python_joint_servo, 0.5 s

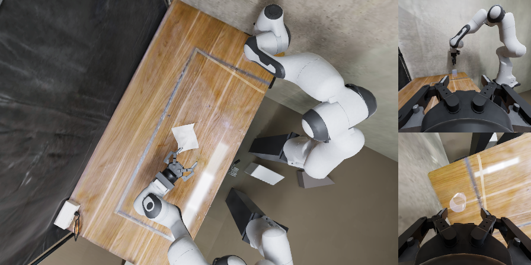R joints -8 17 -31 -117 11 130 111, 470 -606 185, 0 0 -100, 35 94 0, 85. L joints 36 36 -38 -108 -60 90 90, 527 28 283, -31 -95 0, -95 31 0, 85. Camera 502 -31 1392, 3 -5 -100, -90 -43 0
right.servo_j([-0.133, 0.296, -0.537, -2.036, 0.191, 2.278, 1.934])
right.gripper.move(0.085)
left.servo_j([0.627, 0.636, -0.656, -1.891, -1.044, 1.574, 1.563])
left.gripper.move(0.085)

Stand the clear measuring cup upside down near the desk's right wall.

finish()
